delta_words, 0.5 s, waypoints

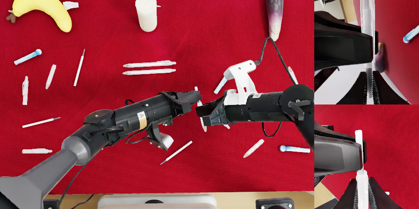R 103 703 22, -68 73 -1, 69 65 32, 10. L 82 696 52, 87 37 32, -42 90 10, 5. Camera 853, -1 100 5, 100 1 0

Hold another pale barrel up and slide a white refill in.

R up 1 tipaway 0 close 10 L right 1 up 2 away 4 tipright 1 open 22
